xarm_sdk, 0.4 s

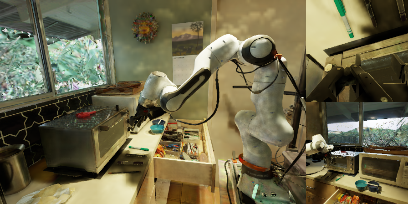R 606 44 182, 48 -9 -87, 25 97 3, 53. Camera 203 765 517, 36 -90 -23, -93 -36 -4
arm.set_servo_cartesian([606.2, 43.9, 182.4, 177.8, 29.1, 164.6])
arm.set_gripper_position(516)

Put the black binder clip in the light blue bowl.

arm.set_servo_cartesian([637.7, 24.0, 285.5, 179.7, 27.8, 142.9])
arm.set_gripper_position(520)
